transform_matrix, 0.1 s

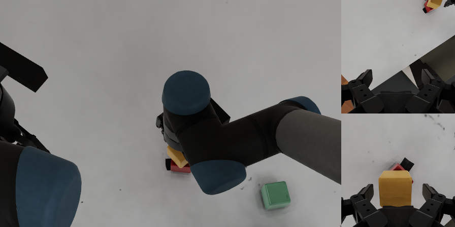R 377 -13 78, 0 0 -100, -85 -53 0, 85. L 325 255 365, 1 -1 -100, -65 -76 0, 85. Camera 70 55 962, 42 -6 -91, -14 -99 0
right matrix: 0.533 -0.846 -0.003 0.377 -0.846 -0.533 -0.001 -0.013 -0.001 0.003 -1.000 0.078; gripper: 0.085
left matrix: 0.761 -0.649 0.006 0.325 -0.649 -0.761 -0.005 0.255 0.008 0.000 -1.000 0.365; gripper: 0.085

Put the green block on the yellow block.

right matrix: 0.533 -0.846 0.002 0.377 -0.846 -0.533 0.000 -0.014 0.001 -0.001 -1.000 0.097
